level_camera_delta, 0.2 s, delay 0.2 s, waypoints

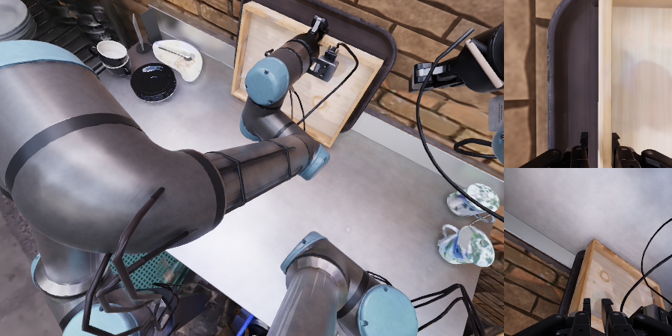R 304 341 316, -3 87 49, -100 1 -8, 15. L 194 466 583, 51 31 80, -17 95 -26, 24. Camera 762, 3 91 41, 100 -3 0

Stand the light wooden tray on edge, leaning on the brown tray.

R500500500500500500501 L499500499500500500501
